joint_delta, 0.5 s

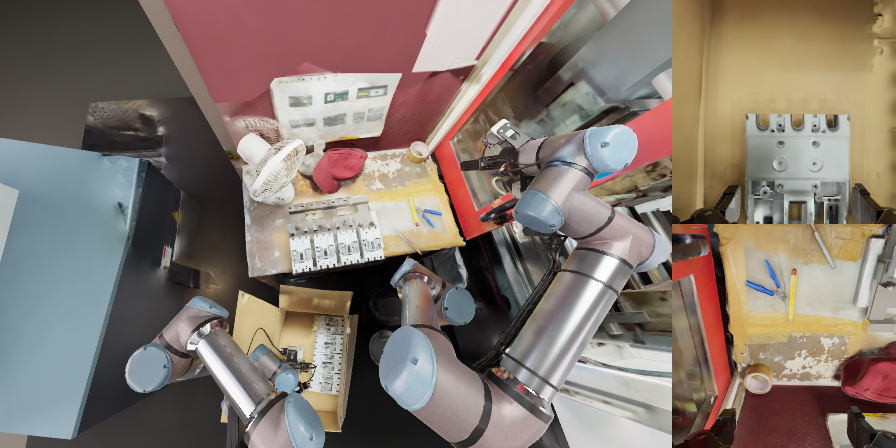R joints 45 -126 110 -96 -70 -42, 381 -516 415, 48 0 -87, -1 100 -1, 88. L joints -47 -25 138 -203 -90 59, -147 126 -281, 0 0 -100, -25 -97 0, 88. Camera 76 -3 974, 31 -14 -94, -17 -98 8

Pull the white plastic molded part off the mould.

R500500500500500500467 L500457519524500500500
